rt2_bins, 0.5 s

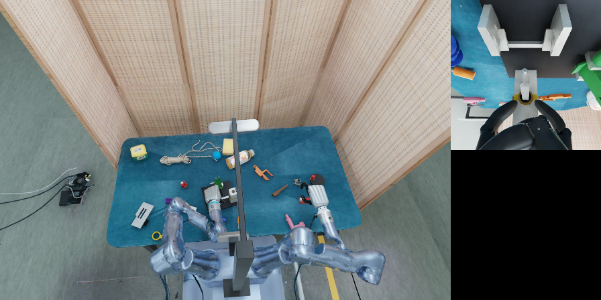R 320 -364 194, 36 72 -59, 85 0 52, 30, tips -31 98 112, -51 121 134, -52 87 95, -55 85 65, -70 83 53. L 367 34 81, 16 -69 -70, 97 23 -1, 22, tips 20 101 113, 44 115 137, 38 76 82, 48 74 63, 62 70 51. Camera -181 36 1406, 54 -2 -84, -6 -100 -1

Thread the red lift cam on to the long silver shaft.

0 128 128 128 128 128 128 161 128 128 128 128 128 128 128 128 128 128 128 128 128 128 128 136 158 159 171 120 108 128 130 125 134 129 137 130 128 128 128 128 128 128 128 128 128
